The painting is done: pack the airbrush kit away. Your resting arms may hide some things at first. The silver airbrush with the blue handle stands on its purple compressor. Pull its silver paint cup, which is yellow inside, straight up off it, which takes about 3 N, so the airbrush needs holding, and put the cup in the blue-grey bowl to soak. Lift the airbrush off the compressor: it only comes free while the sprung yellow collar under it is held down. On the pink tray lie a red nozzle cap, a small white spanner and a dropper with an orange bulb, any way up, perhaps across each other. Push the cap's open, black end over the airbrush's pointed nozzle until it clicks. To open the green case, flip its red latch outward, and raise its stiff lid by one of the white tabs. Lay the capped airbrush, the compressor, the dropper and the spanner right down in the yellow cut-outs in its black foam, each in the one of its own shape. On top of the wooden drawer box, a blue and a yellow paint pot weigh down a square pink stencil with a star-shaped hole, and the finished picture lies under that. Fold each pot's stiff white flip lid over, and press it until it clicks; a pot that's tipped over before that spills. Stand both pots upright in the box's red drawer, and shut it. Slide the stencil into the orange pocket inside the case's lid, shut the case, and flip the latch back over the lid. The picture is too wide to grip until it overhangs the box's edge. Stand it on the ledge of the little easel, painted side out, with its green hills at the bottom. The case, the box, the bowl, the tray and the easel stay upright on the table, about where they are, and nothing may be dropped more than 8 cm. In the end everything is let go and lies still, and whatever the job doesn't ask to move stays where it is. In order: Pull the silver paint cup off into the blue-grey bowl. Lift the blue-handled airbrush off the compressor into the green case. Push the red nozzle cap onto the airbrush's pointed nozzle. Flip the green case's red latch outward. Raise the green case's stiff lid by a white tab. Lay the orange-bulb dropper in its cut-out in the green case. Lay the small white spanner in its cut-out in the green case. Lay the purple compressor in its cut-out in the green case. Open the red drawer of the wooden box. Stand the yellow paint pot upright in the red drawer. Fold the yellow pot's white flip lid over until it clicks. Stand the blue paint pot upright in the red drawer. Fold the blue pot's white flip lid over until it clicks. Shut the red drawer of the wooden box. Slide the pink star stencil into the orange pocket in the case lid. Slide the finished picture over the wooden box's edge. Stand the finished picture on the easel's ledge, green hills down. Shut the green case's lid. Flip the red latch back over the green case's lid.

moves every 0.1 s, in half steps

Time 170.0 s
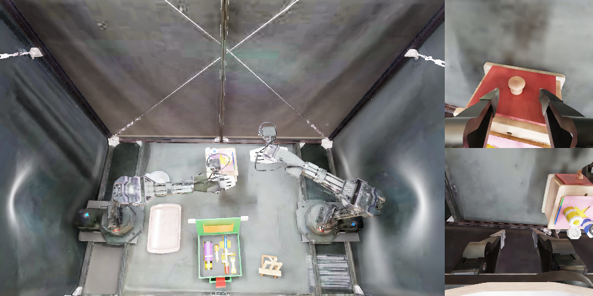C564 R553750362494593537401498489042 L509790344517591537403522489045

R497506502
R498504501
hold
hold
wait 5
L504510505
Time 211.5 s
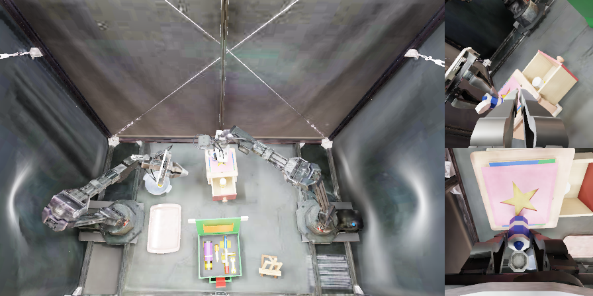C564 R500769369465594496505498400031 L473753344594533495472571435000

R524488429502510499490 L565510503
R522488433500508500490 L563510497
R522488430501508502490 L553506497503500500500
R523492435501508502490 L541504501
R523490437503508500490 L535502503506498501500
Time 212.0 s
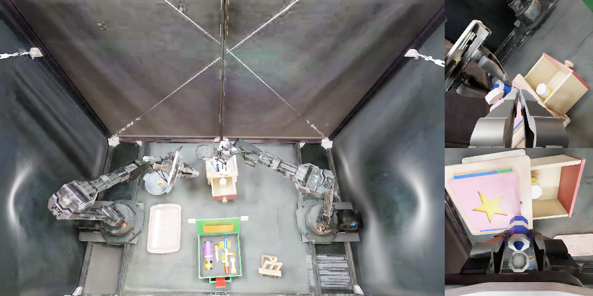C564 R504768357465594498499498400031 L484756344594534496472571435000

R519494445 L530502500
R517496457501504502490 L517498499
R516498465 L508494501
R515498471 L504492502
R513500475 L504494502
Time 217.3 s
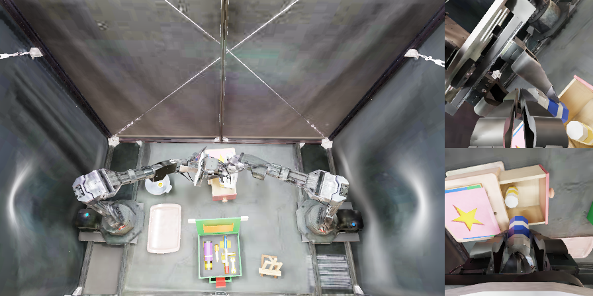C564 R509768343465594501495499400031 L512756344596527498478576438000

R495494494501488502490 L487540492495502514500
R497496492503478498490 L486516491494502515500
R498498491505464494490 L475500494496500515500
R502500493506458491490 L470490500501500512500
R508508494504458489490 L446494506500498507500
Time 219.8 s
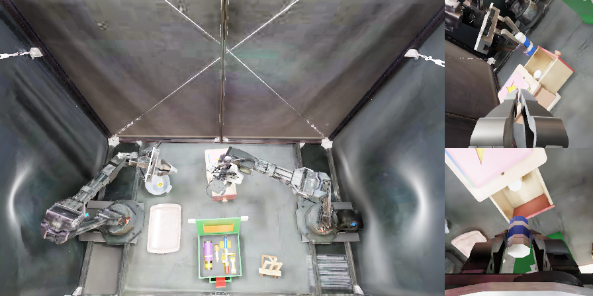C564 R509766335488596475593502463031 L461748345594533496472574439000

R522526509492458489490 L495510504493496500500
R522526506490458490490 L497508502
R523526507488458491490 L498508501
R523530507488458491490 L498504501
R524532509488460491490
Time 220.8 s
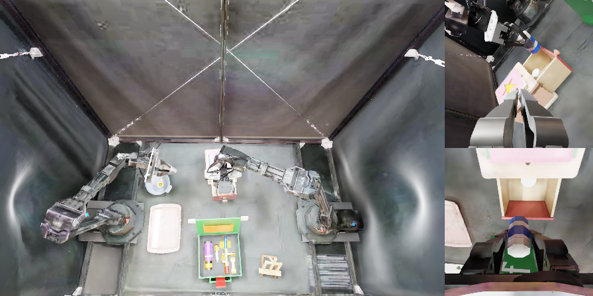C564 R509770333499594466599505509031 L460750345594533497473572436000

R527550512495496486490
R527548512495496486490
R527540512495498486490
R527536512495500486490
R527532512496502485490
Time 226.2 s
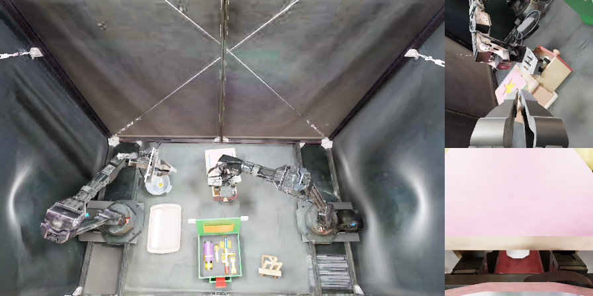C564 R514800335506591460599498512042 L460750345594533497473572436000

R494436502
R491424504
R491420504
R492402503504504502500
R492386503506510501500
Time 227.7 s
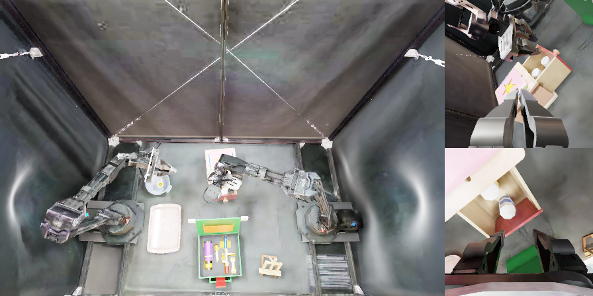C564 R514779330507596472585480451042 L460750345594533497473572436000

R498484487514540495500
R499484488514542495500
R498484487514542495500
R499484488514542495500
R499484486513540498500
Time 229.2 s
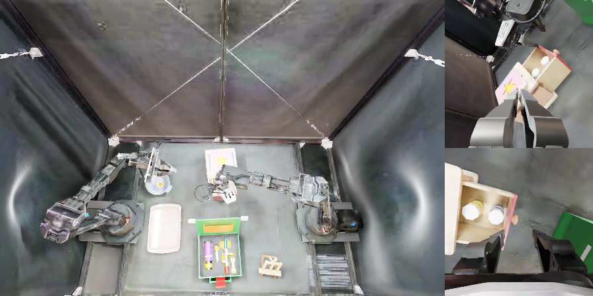C564 R514776325503599485537485408042 L460750345594533497473572436000

R500494500
R500496500
hold
hold
hold
R499498496503516498466
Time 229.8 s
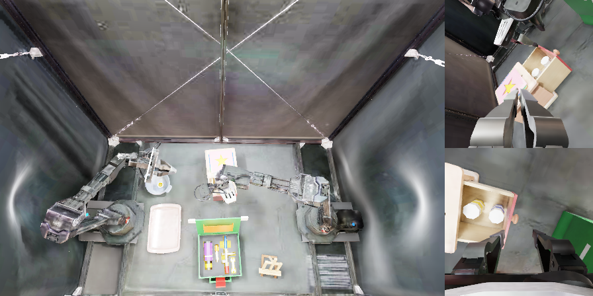C564 R514776325502599485535486408036 L460750345594533497473572436000

R501498492508532497466
R502498489510540497478
R502500489510540497500
R501502492509542498500
R500502493509542498500
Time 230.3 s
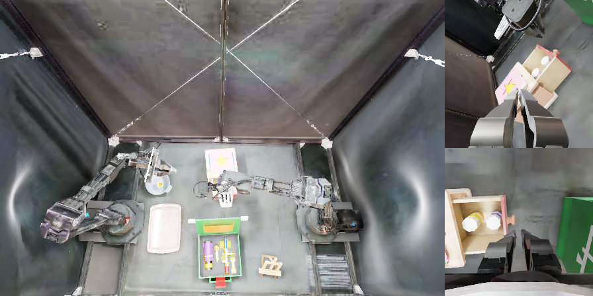C564 R514776322501600491504491400006 L460750345594533497473572436000

R499504496509542498500
R501504494509542498500
R501506494509542498500
R499506496508542501500
R500508497508542501500
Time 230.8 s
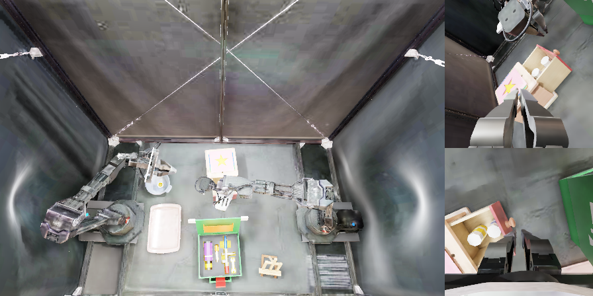C564 R514777320500600497469497405006 L460750345594533497473572436000

R500510497508542501500
R500510500508542501500
R500512500508542501500
R500512500508542501500
R500512500508542501500
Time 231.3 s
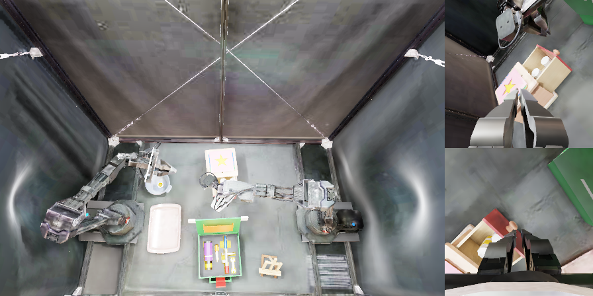C564 R514779319499600503438501422006 L460750345594533497473572436000

R499512498510542503500
R500512500510542503500
R501514502510542503500
R501514502508542504500
R501514502509542506500
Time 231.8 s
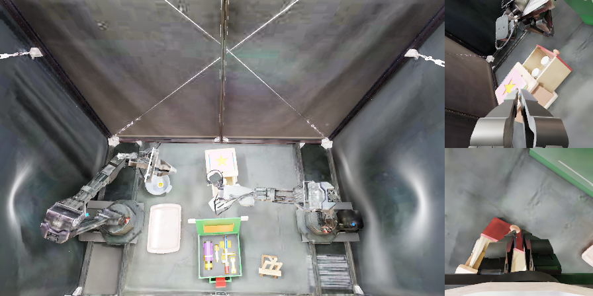C564 R514782319498600509414503448006 L460750345594533497473572436000

R500512503509542506500
R500514500509542506500
R500514500509542506500
R500528503508540507500
R500540503508536507500
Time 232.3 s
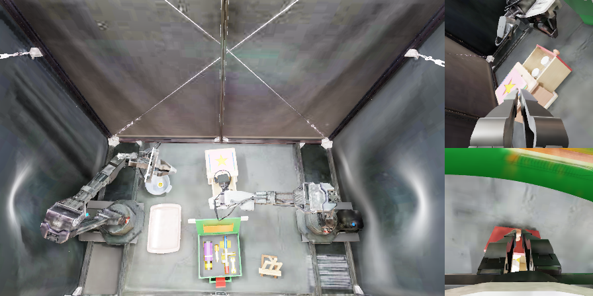C564 R514785318497599514402500481006 L460750345594533497473572436000

R501536504507524502500
R501536504504510499500
R501538504
R504542505
R504542505504502495500
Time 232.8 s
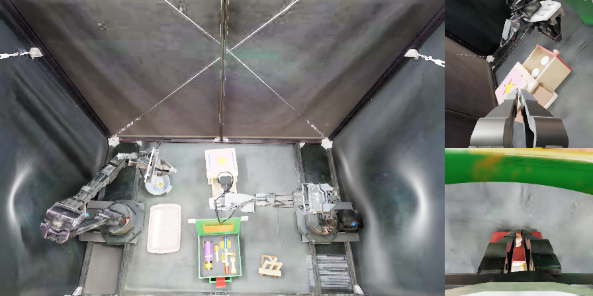C564 R513790318495599516401497489006 L460750345594533497473572436000

R504540505
R504536505
R504536505
R504534505
R504530505
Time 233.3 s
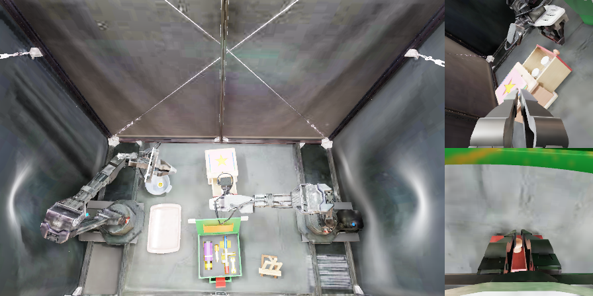C564 R513794318495599516401497489006 L460750345594533497473572436000

R504524505
R504520505
R506520505
R505520504
R504514502
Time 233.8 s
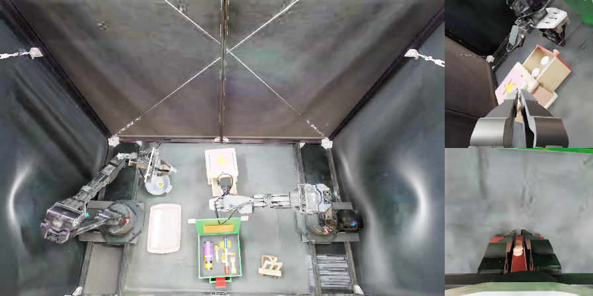C564 R513796318497599517401499489006 L460750345594533497473572436000

R504508502
hold
hold
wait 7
R497500512503500500500
R497500525506500501500
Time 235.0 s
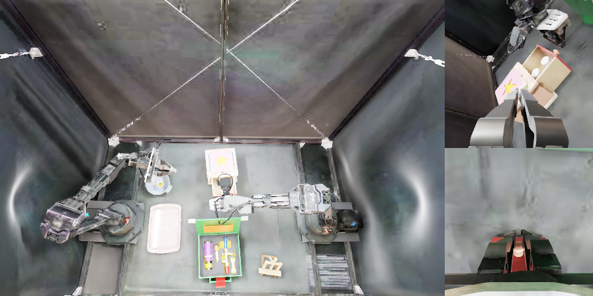C564 R514797319498598518401500489006 L460750345594533497473572436000

R495500539508502501500
R493498548510502503500
R491496554512502503500
R489496561514502505500
R488496564514502505500
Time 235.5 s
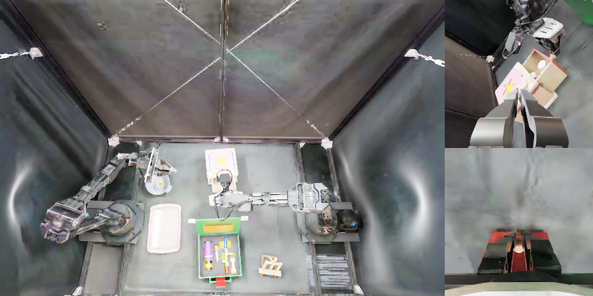C564 R513798327497597526401500488006 L460750345594533497473572436000

R488494564514502505500
R488492564514504505500
R486490564514504505500
R484490562514502505500
R487490555511502504500
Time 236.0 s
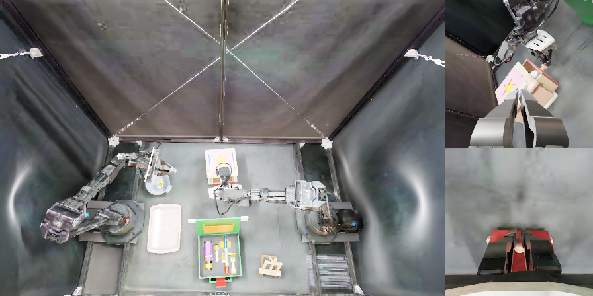C564 R512798338497594534401501488006 L460750345594533497473572436000

R489488541506502505500
R489488536504502505500
R490488533
R488488534
R489488531
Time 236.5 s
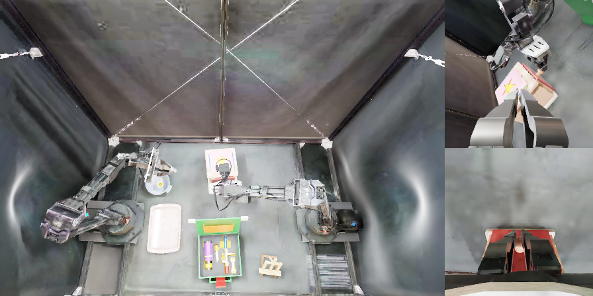C564 R512798343496593536401501488006 L460750345594533497473572436000

R489488531
R489488531
R489490528
R490488523
R492488516
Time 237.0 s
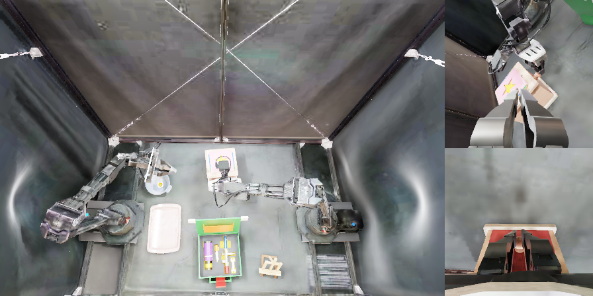C564 R511798346496593536401501488006 L460750345594533497473572436000

R492488513
R491488512
R492488513
R491488512
R494492509
R494492509
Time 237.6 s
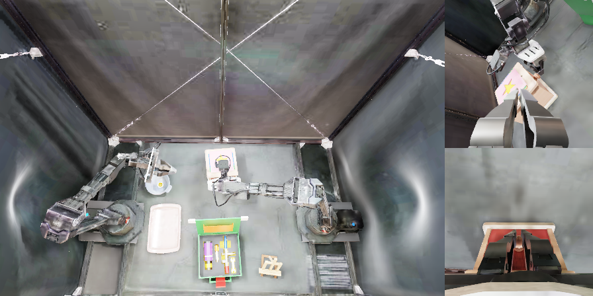C564 R511797346495593536401499488006 L460750345594533497473572436000

R496494508
R499496506
hold
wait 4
R504474485499498498500
R504448469500494497500
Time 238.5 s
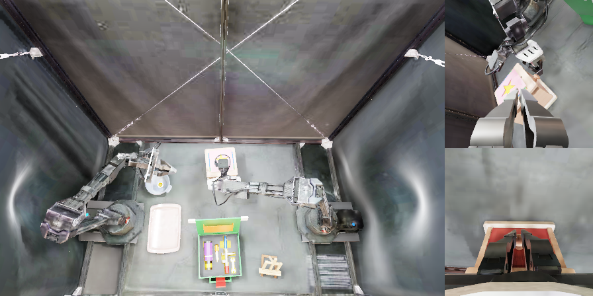C564 R511796347496593537401500488006 L460750345594533497473572436000

R505438471497480492500
R498436474493468490500
R498446484490462490500
R499450488490460490500
R500450497488462491500
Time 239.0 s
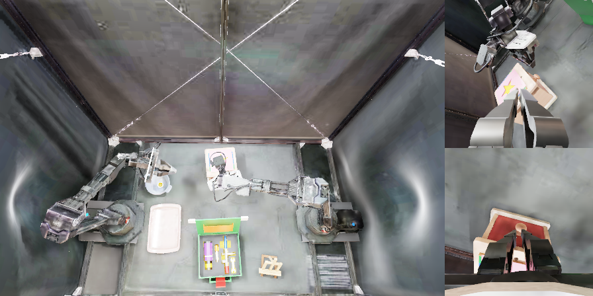C564 R512786346497595531408509463006 L460750345594533497473572436000

R499452498490462493500
R500452500490462493500
R497452500489460496500
R495454506489460496500
R492454513489460496500
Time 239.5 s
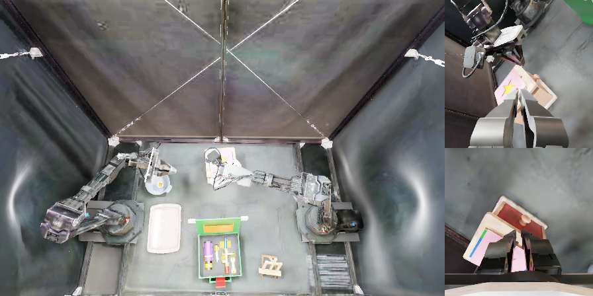C564 R513778350496597524425513435006 L460750345594533497473572436000

R489464518488460497500
R487478522486460495500
R485492524488460494500
R487496522488460494500
R486500518488460497500
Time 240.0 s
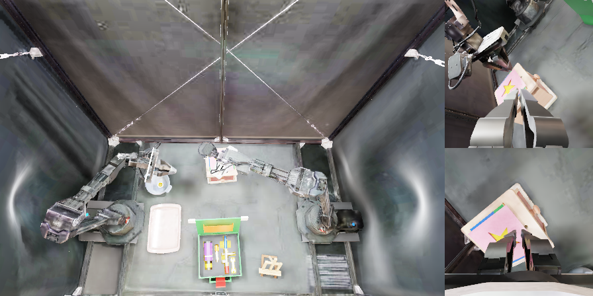C564 R512773358495599516450511414006 L460750345594533497473572436000

R486502518488458497500
R486500518486458498500
R486498518487458500500
R485500516488460501500
R483500518487460502500
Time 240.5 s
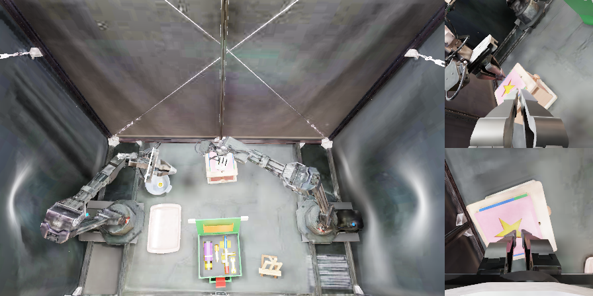C564 R511772366494600507481506402006 L460750345594533497473572436000

R484502512488460504500
R484502509491464504500
R484500502491472504500
R486506495492480503500
R488510491494486502500
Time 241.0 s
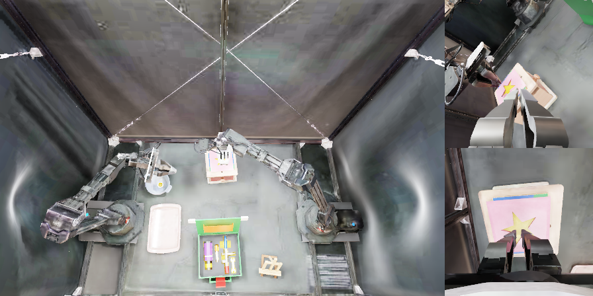C564 R510773371492600501503502400006 L460750345594533497473572436000

R490514490495488504500
R486514488495488504500
R489516488495488504500
R491514484494492502500
R491508482494496502500
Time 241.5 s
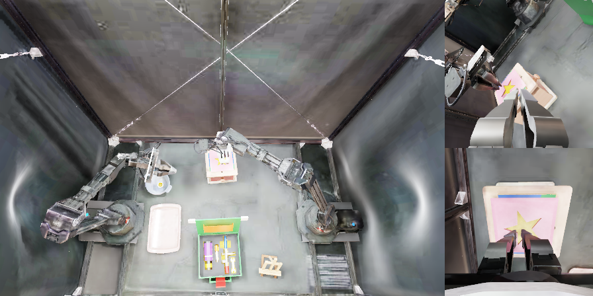C564 R509775373490599501509502400006 L460750345594533497473572436000

R493510480493498500500
R493508480494498499500
R493506480
R493504480
R492502483
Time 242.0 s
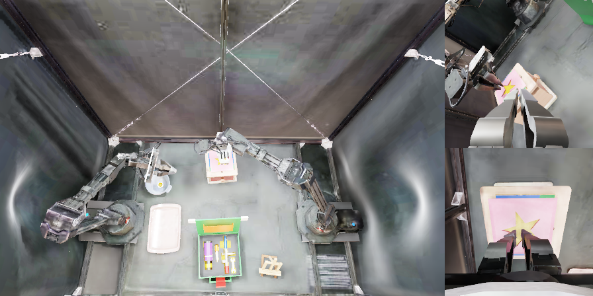C564 R509776372490600499509500400006 L460750345594533497473572436000

R496500488
R496500491
R496500491
R497500492
R498500497
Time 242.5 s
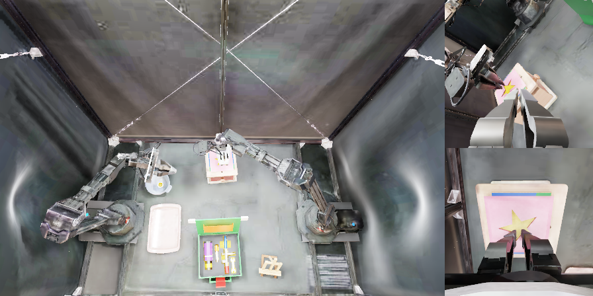C564 R508776371490600498510499401006 L460750345594533497473572436000

hold
hold
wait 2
R501512502500500500494
R500518500501500502494
R503522500
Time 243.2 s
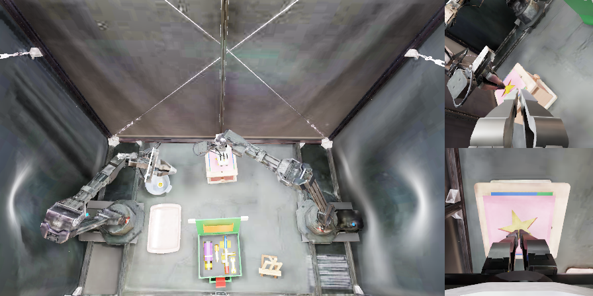C564 R508778371490599498510499401000 L460750345594533497473572436000

R503518500
R503510500
R504510499
R504512499
R504514499
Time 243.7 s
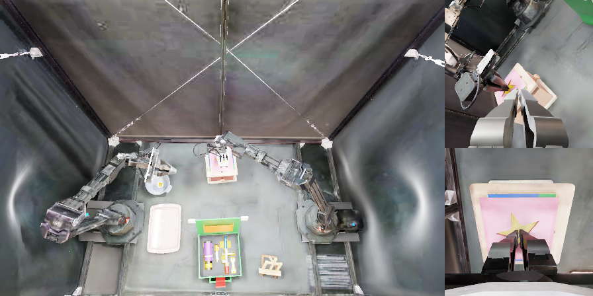C564 R508781371490599498510499400000 L460750345594533497473572436000

R503508500
R504508499
R504506499
R506506501
R504506499
R504508499
R504506499
R504508499
R504506499
R504508499
R504506499
R506502498
R508498501
R520498500
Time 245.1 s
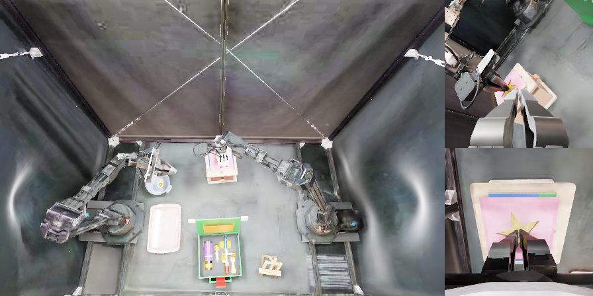C564 R508781371489599499510500400000 L460750345594533497473572436000

R531498501
R541500504
R546498508
R537498512
R535498513
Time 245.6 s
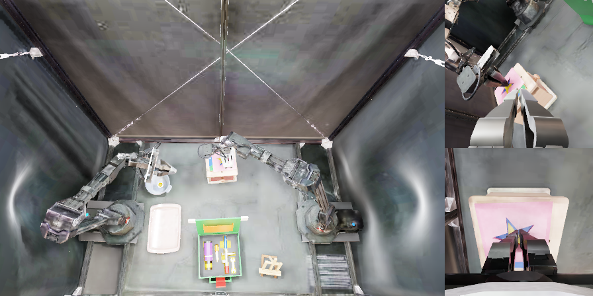C564 R513781370489599498511499401000 L460750345594533497473572436000

R537498512
R538498514
R530498513
R527500512
R530498513
